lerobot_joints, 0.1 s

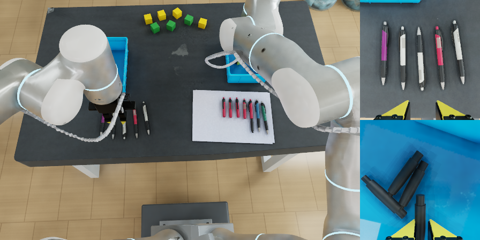R joints 45 -70 -52 83 11 33 83, 720 -220 21, -1 0 -100, -96 -27 1, 9. L joints -29 -18 23 116 42 25 -31, 419 239 138, 0 0 -100, 0 -100 0, 23. Camera 72 58 967, 38 -3 -92, -3 -100 1
{"right_j1.pos": 45.4, "right_j2.pos": -70.4, "right_j3.pos": -52.3, "right_j4.pos": 83.0, "right_j5.pos": 11.3, "right_j6.pos": 32.6, "right_j7.pos": 82.6, "right_grip.pos": 11, "left_j1.pos": -28.7, "left_j2.pos": -18.3, "left_j3.pos": 23.0, "left_j4.pos": 116.1, "left_j5.pos": 41.6, "left_j6.pos": 24.9, "left_j7.pos": -31.3, "left_grip.pos": 27}

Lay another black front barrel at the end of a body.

{"right_j1.pos": 47.8, "right_j2.pos": -68.1, "right_j3.pos": -53.3, "right_j4.pos": 83.2, "right_j5.pos": 10.4, "right_j6.pos": 30.1, "right_j7.pos": 83.1, "right_grip.pos": 0, "left_j1.pos": -28.7, "left_j2.pos": -18.3, "left_j3.pos": 23.0, "left_j4.pos": 116.1, "left_j5.pos": 41.6, "left_j6.pos": 24.9, "left_j7.pos": -31.3, "left_grip.pos": 27}
